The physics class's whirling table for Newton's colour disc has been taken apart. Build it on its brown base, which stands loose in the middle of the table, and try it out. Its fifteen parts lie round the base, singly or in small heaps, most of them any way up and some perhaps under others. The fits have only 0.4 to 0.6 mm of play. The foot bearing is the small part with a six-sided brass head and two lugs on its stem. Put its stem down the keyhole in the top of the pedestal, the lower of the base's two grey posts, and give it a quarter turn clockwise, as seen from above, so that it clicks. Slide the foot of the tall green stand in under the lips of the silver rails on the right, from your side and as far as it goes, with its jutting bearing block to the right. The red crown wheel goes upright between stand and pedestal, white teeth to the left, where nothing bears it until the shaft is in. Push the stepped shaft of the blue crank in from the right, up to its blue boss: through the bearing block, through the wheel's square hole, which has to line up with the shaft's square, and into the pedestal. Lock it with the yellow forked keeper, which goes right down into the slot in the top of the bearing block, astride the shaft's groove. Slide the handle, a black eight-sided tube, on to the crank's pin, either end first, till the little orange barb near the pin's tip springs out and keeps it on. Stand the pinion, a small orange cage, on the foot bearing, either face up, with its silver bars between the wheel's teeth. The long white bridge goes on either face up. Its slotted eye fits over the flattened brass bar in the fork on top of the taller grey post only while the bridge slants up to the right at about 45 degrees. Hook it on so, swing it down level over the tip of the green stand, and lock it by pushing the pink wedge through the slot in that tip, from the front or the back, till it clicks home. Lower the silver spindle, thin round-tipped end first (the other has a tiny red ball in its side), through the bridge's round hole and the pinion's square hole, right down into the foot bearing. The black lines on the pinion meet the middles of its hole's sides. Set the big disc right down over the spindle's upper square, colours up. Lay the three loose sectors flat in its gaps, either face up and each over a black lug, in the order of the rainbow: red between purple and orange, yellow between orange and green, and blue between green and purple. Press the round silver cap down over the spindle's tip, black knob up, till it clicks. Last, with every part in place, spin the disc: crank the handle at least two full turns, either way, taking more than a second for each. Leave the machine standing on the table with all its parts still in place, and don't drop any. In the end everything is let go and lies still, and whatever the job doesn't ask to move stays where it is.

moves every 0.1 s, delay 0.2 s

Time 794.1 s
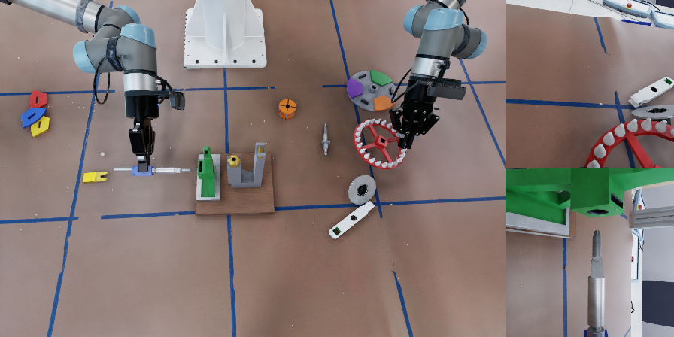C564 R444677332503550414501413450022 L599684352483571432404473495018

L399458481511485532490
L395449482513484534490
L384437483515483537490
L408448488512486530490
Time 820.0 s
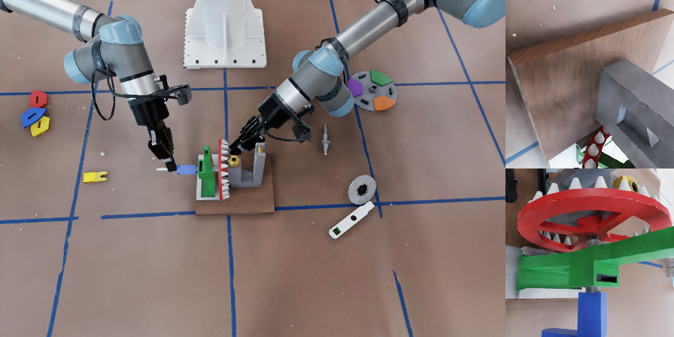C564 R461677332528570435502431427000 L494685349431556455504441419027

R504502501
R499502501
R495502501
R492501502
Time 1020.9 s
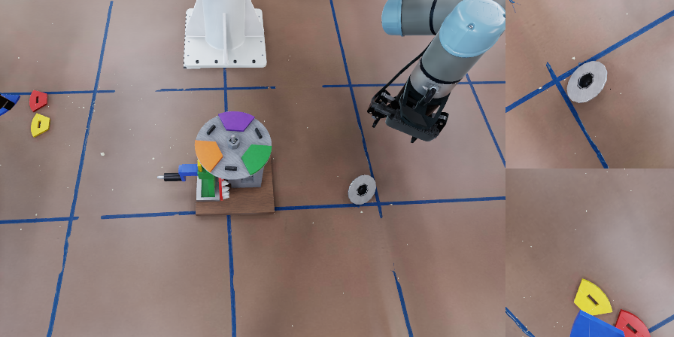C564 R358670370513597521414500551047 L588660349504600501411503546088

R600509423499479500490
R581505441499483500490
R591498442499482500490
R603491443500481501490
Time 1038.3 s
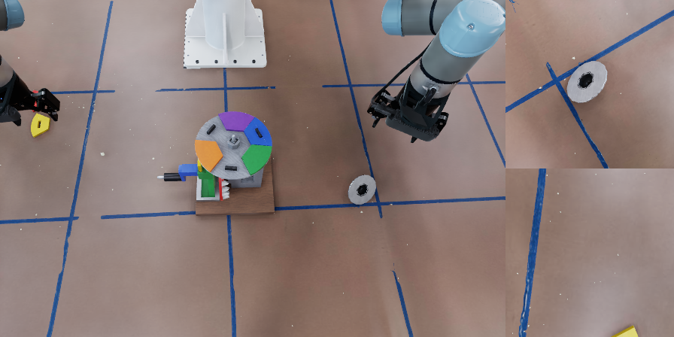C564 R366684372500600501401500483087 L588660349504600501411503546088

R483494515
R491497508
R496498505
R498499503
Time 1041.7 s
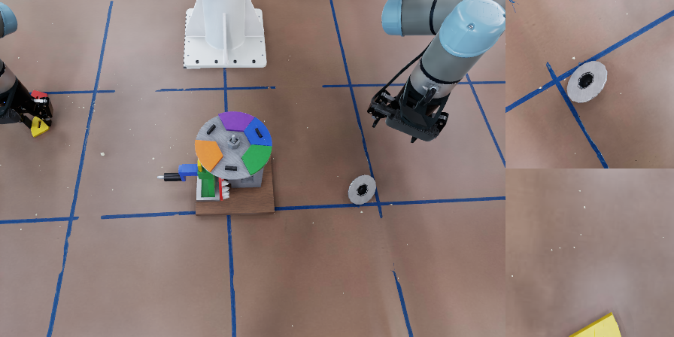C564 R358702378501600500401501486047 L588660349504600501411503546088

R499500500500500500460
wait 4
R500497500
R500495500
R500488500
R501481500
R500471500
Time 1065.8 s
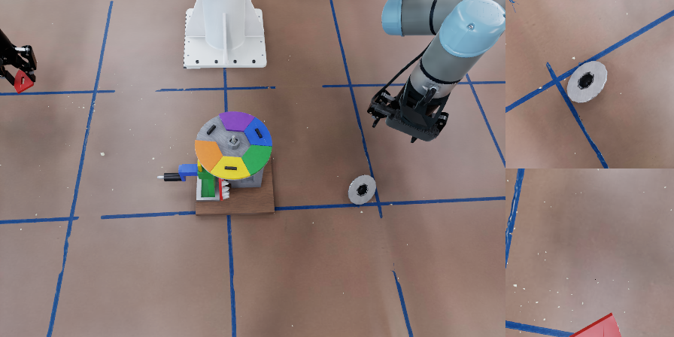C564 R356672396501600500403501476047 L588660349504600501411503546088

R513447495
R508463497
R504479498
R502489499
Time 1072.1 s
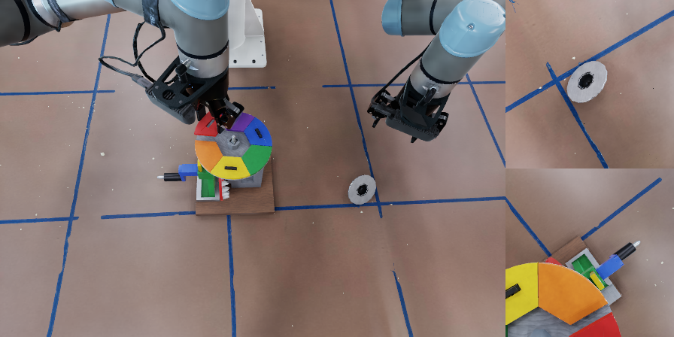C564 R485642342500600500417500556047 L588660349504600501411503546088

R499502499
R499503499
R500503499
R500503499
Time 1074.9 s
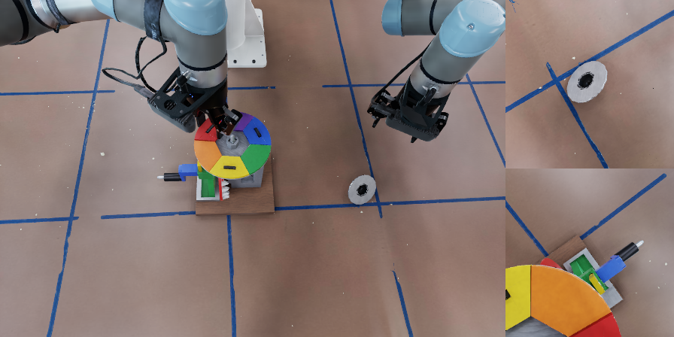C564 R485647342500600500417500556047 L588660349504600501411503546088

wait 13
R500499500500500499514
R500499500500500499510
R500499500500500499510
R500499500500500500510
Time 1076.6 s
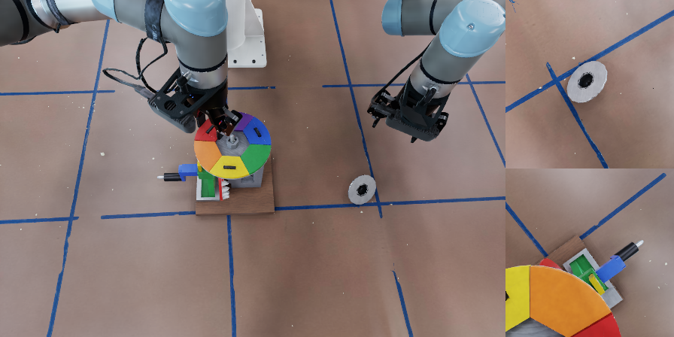C564 R485648342500600500417500556047 L588660349504600501411503546088

R500499500500500500510
hold
hold
hold
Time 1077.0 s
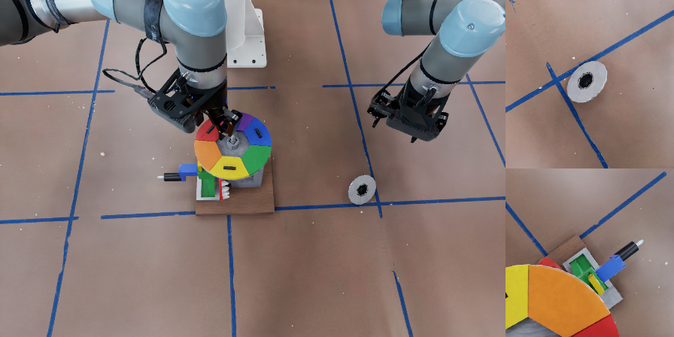C564 R485648342500600501417500556057 L588660349504600501411503546088

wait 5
R499485500
R499471500
R499451500500500500529
R500437500500500500529
R500448501500500500529
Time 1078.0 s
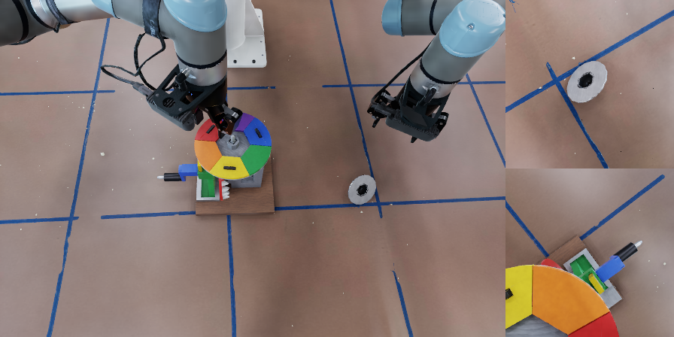C564 R485643342500600500417500556057 L588660349504600501411503546088

R500462501500500500529
R500478501500500500519
R500489501
R500495501
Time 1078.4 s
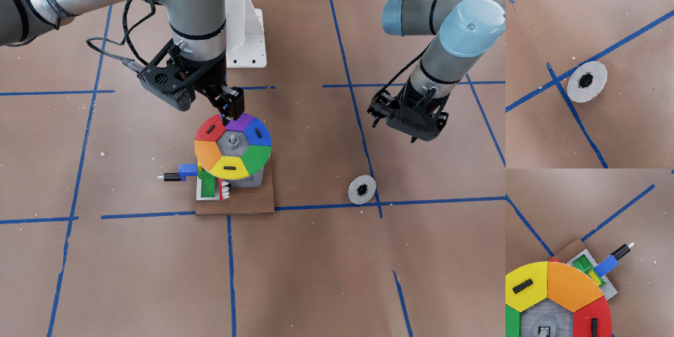C564 R485631342500600500417500556086 L588660349504600501411503546088

R500498500
hold
hold
hold
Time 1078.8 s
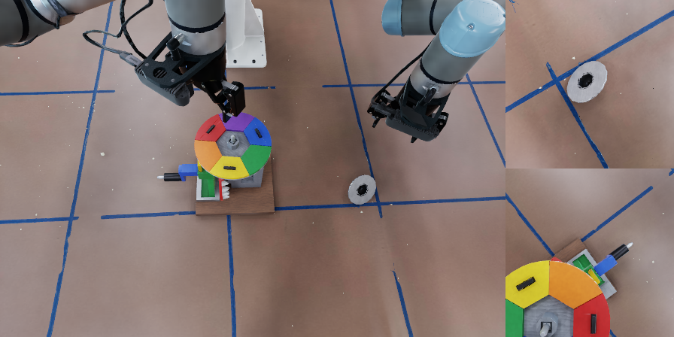C564 R485630342500600500417500556086 L588660349504600501411503546088

hold
L501503499499499499500
L504509496496495495500
L507518491490490491500
L510526485484484486500
L511531480477480484500
L509531476471476484500
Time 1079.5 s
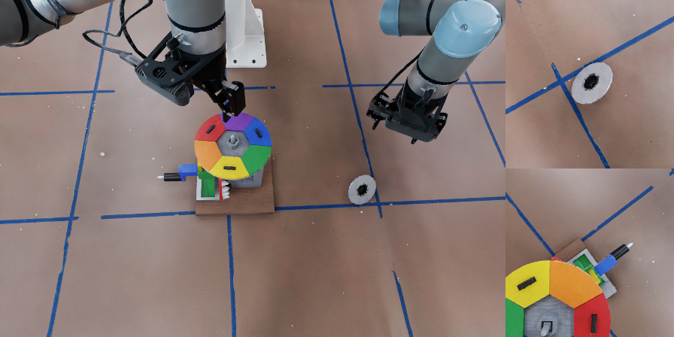C564 R485630342500600500417500556086 L589663347509600497409509541088

L505528474467476486500
L500522475466477489500
L497515478468480493500
L495510483474485496500
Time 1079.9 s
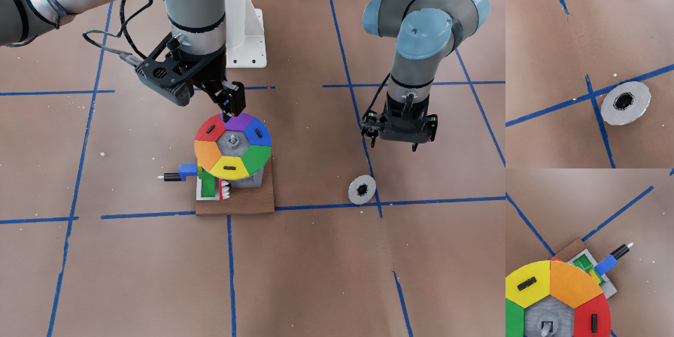C564 R485630342500600500417500556086 L591670341525594477406529518088

L496505489482490498500
L497503494490494499500
L498502497495497499500
hold
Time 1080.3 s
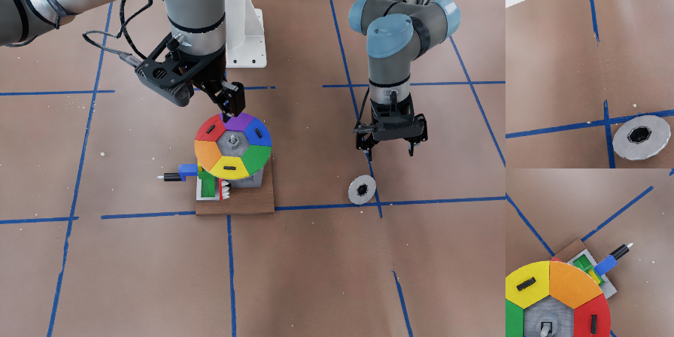C564 R485630342500600500417500556086 L590672337532587462406535501088

hold
hold
hold
hold
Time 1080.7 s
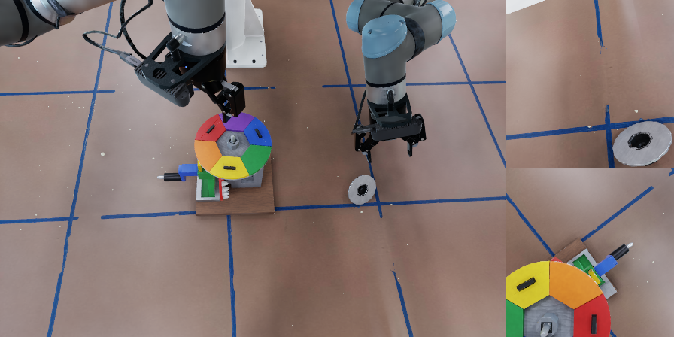C564 R485630342500600500417500556086 L590672337533586461406535499088

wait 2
L500502499498500500500
L498507497494498501500
L495516494488495501500
L491525492481492502500
L485532491475489504500
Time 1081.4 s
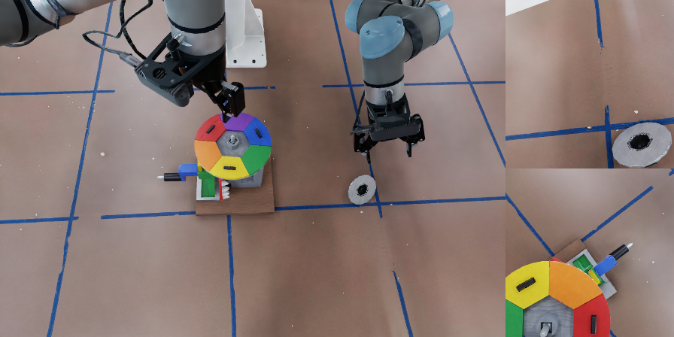C564 R485630342500600500417500556086 L589673337533585459406535497088

L480536492469488507500
L475537496465488510500
L471535501463489513500
L469532506463490516500
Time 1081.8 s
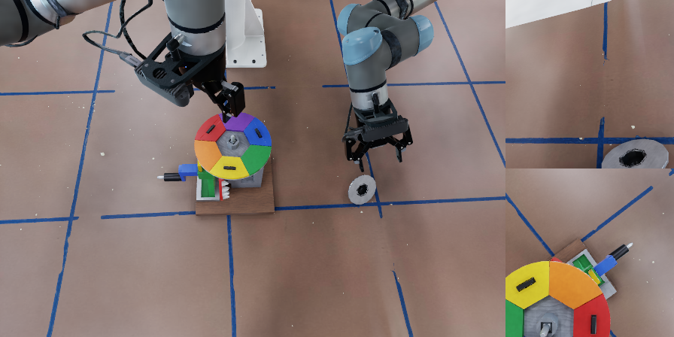C564 R485630342500600500417500556086 L586681334535575444406530481088

L470526511466492517500
L473520513470494517500
L480514512478496514500
L487508509485498509500
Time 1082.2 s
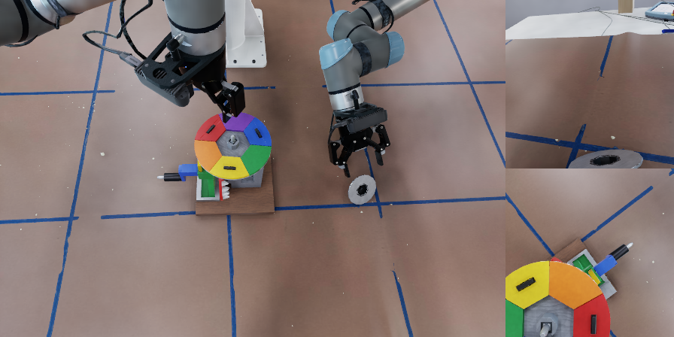C564 R485630342500600500417500556086 L578689336532560427406510467088

L493505506492499506500
L497502503496499503500
L499501502
hold
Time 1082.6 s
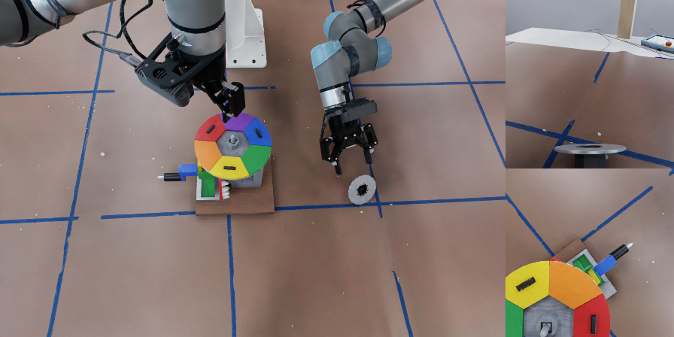C564 R485630342500600500417500556086 L575691338529553420406499465088

hold
hold
hold
hold
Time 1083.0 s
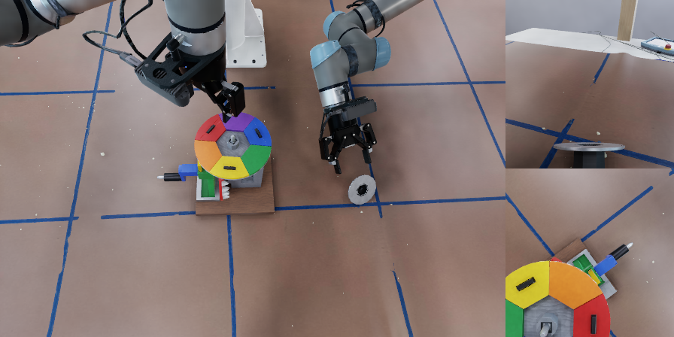C564 R485630342500600500417500556086 L575691338529553420407498464088

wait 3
L502506491
L508516476
L511521468
L510517471
L507512479
L504506487
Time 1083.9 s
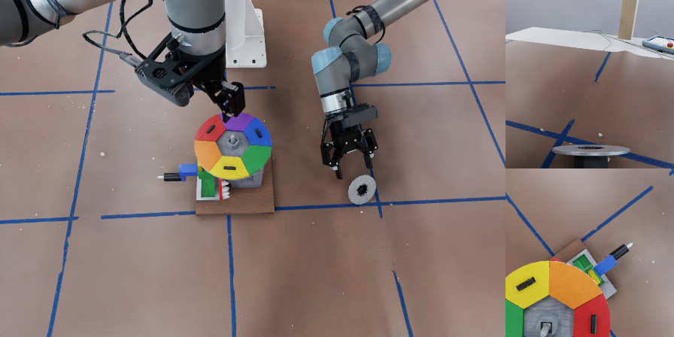C564 R485630342500600500417500556086 L577695332530553420407499464088

L502503493
L501501496
L500500498
hold
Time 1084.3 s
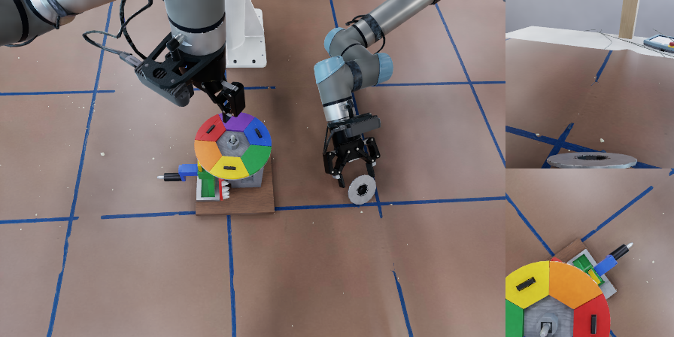C564 R485630342500600500417500556086 L578696330530553420407499464088

hold
hold
hold
L500500501500501500460
L500500501500501500460
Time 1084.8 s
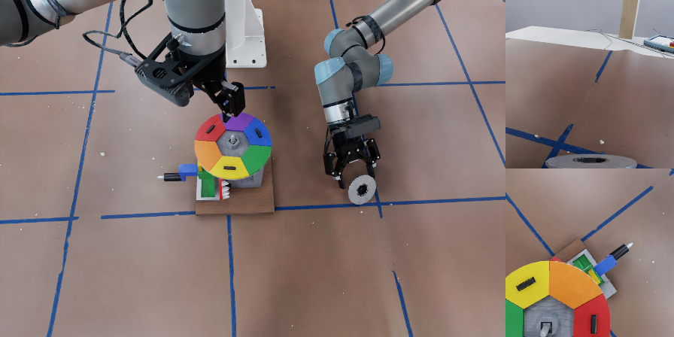C564 R485630342500600500417500556086 L578696330529553420407498464088

L500500501500501500460
hold
L500500501500500500460
L500500500500500500460
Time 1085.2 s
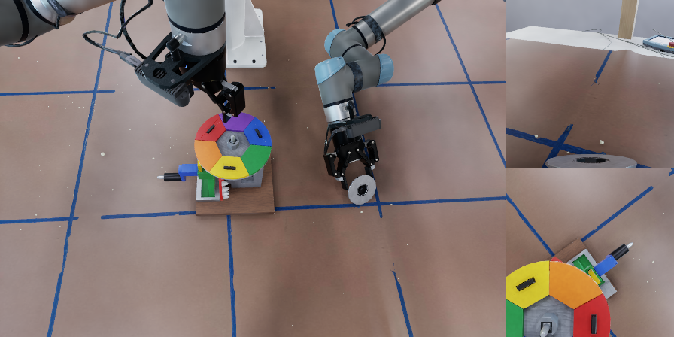C564 R485630342500600500417500556086 L578696330529553420406498465054

L500500500500500500460
L500500500500500500460
L500501500500500500464
L500500500500500500465
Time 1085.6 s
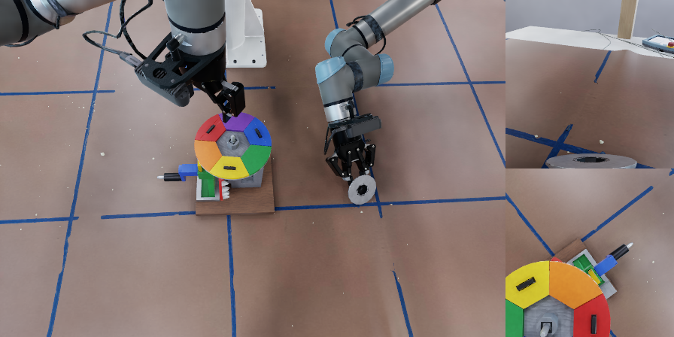C564 R485630342500600500417500556086 L578696330529553420406498465035

L500500500500500500465
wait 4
L500497500
L500494499
L500487499
L500481499
L501471499
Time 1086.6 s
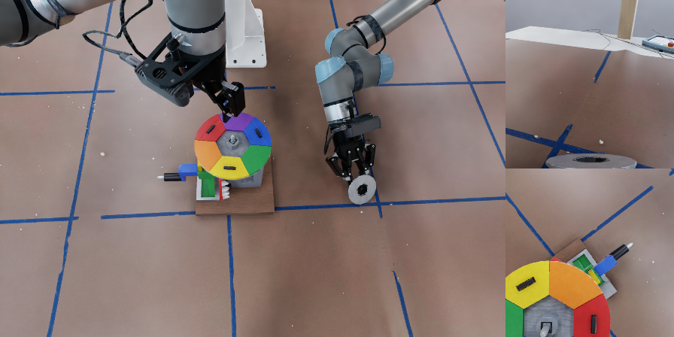C564 R485630342500600500417500556086 L578695330529553420406498465035

L501462499
L501468499
L501476499
L501486499
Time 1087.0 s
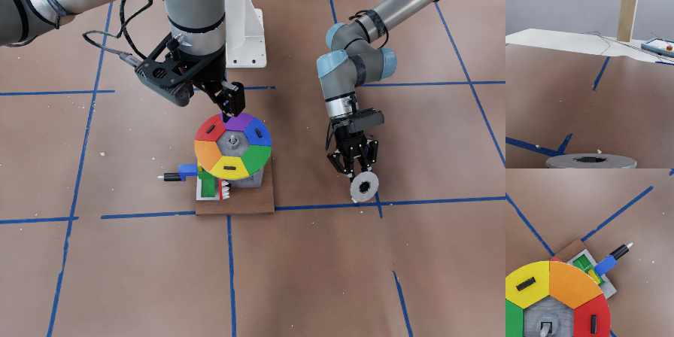C564 R485630342500600500417500556086 L578688330529553420406498465035

L501492499
L501496500
hold
hold
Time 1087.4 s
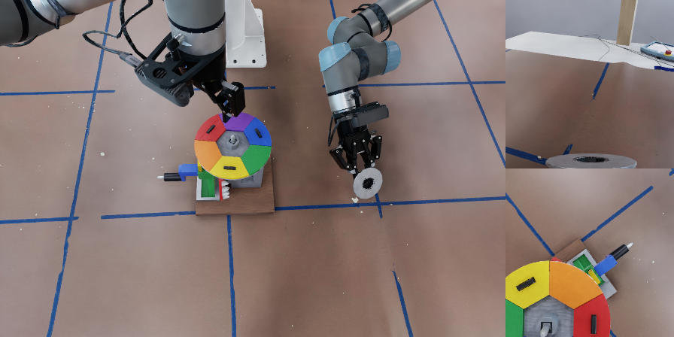C564 R485630342500600500417500556086 L578684330529553420406498465035

L500503500
L500503500
L500503500
L499502500
hold
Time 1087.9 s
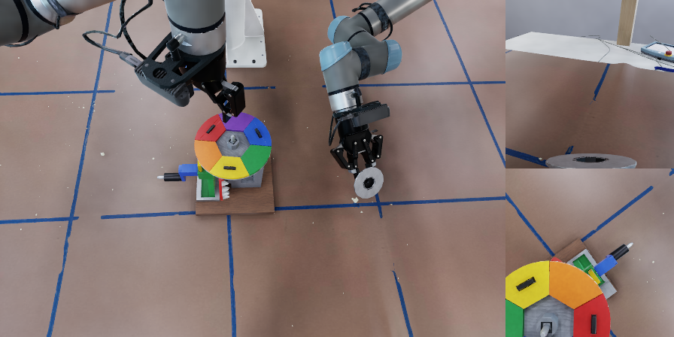C564 R485630342500600500417500556086 L578685330529553420406499465035

hold
hold
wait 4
R499500501500497498500
R497500503501492495500
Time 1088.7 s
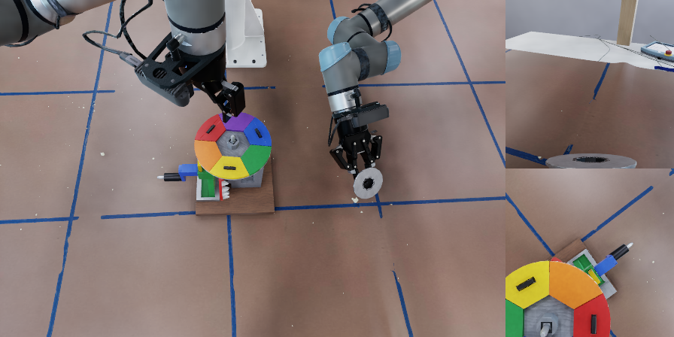C564 R485630342500600500417500556086 L578685330529553420406498465035

R495499506500483490500
R490497510500473485500
R485493516498463480500
R480487523496454476500
R475481530493448474500
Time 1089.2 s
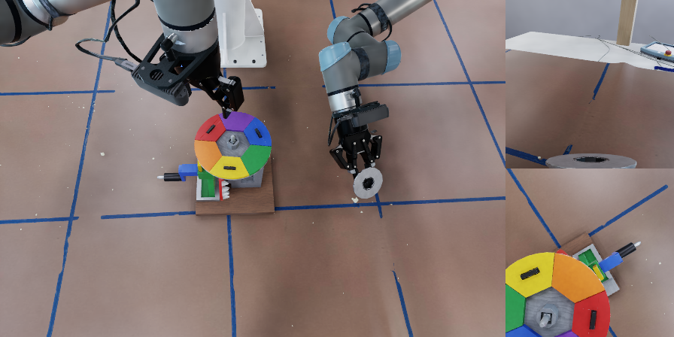C564 R484630344509600502410508542086 L578685330529553420406498465035

R472474536490445473500
R469469541488446473500
R469467542487450475500
R472469540488457479500
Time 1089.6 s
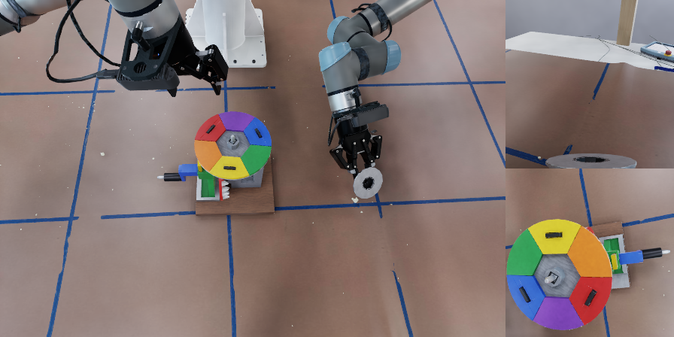C564 R477624353532595505406532494086 L578685330529553420406498465035

R477475532490467484500
R484483521493478490500
R490490512496488494500
R494495506498494497500
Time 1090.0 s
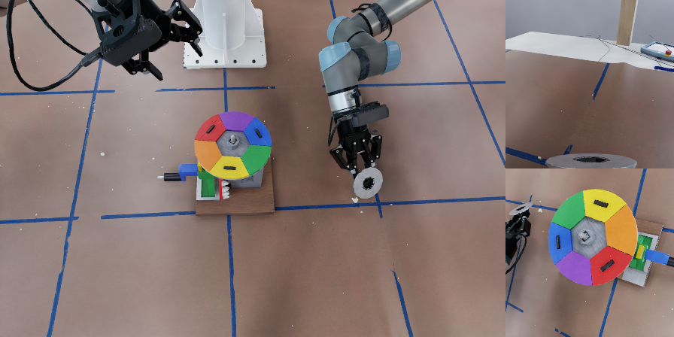C564 R472618360543590509417543466086 L578685330529553420406498465035

R497498503499497498500
R498499501
hold
hold
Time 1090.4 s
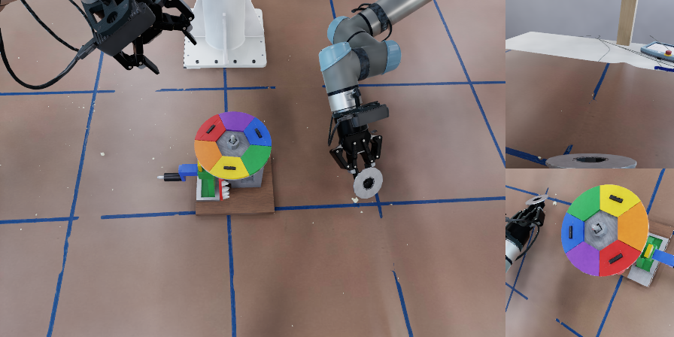C564 R471617362545589510420545460086 L578685330529553420406498465035

hold
hold
hold
hold
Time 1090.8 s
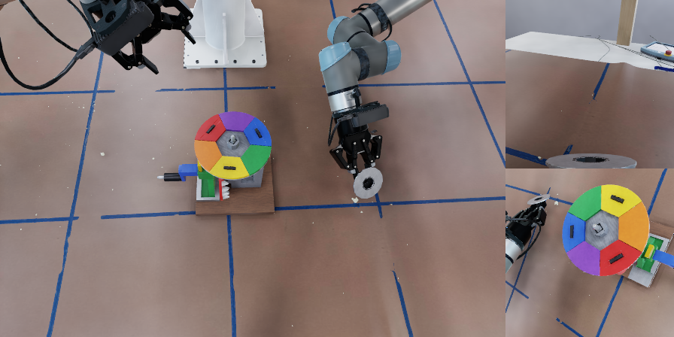C564 R471617362545589510420545460086 L578685330529553420406498465035

hold
L499499499499499501490
L494496499498498504490
L486490497497497510490
L476483496495495516490
L465475495494493524490
L455467494493490531490
L447459493492488537490
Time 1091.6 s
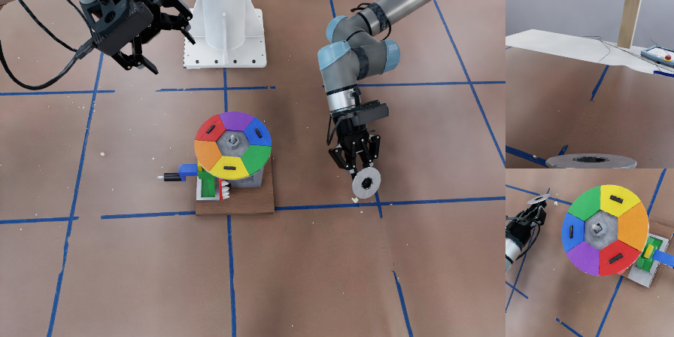C564 R471617362545589510420545460086 L574682329527553419408489462035

L440451493491487543490
L435444493491485548490
L431437493491484552490
L429431494492484555490
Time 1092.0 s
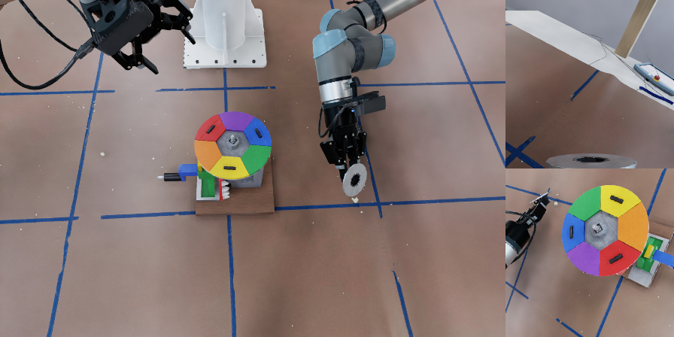C564 R471617362545589510420545460086 L562673327518554418421458455035

L428425496493483558490
L429421498494484559490
L430417500496484560490
L433415502497485560490
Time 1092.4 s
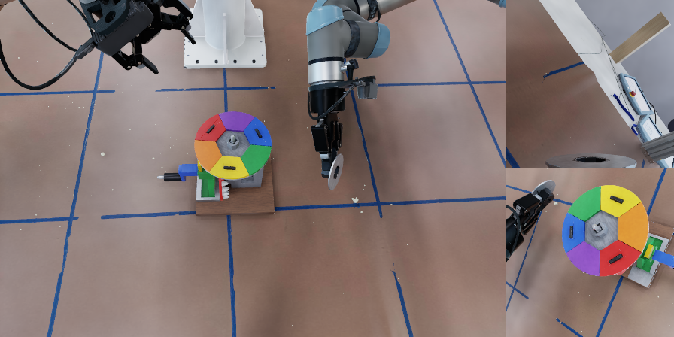C564 R471617362545589510420545460086 L543654326503553415461423451035

L437414504499486559490
L442415506500487557490
L447417507501488555490
L453421509502489551490
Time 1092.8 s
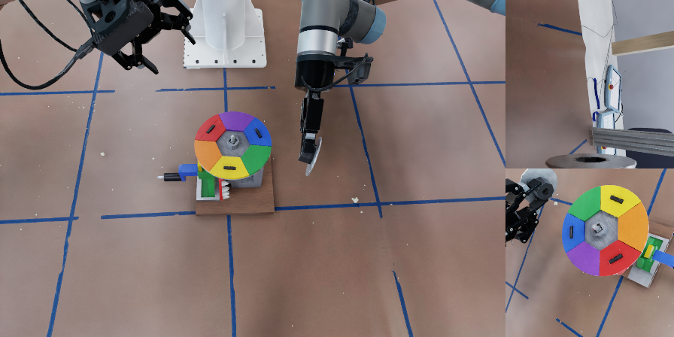C564 R471617362545589510420545460086 L527634326488549413508414450035

L459427509503491547490
L465434509504493542490
L471443509503495536490
L478453508503496528490
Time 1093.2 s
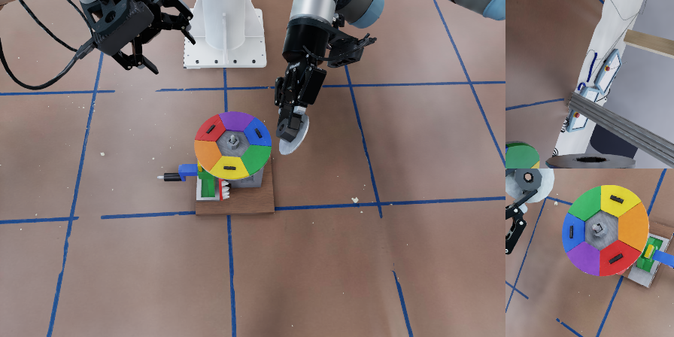C564 R471617362545589510420545460086 L517617328477543413545425451035

L484466506502497520490
L490477504502498513490
L494486503501499508490
L497492502500500504490
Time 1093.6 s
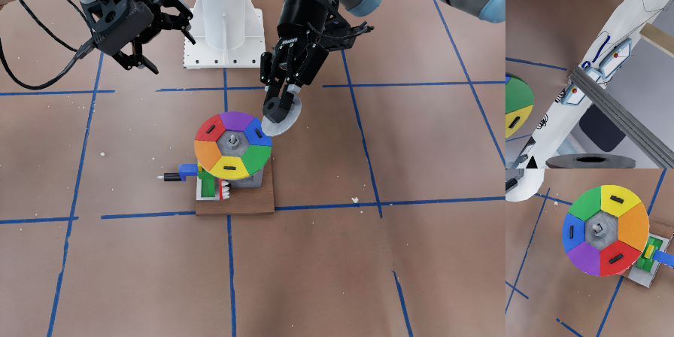C564 R471617362545589510420545460086 L513609329472540413559436451035

L498495501
L499497501
L499497500
L499498500
